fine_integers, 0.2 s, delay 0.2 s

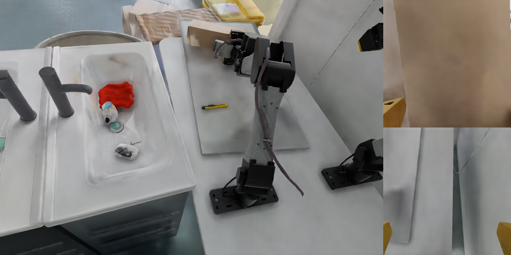R 275 -240 310, 45 1 -89, 1 -100 -1, 94. L 631 49 82, 97 0 -25, 25 -13 96, 81. Camera -171 467 663, 55 -22 -81, -22 -97 11
27453,-23961,30959,-30426,-40,-7295,9379,63130,4877,8240,15034,13146,11658,8133

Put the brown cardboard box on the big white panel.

27461,-23954,30984,-30422,-49,-7313,9400,63645,4220,5655,15708,13581,11491,9400
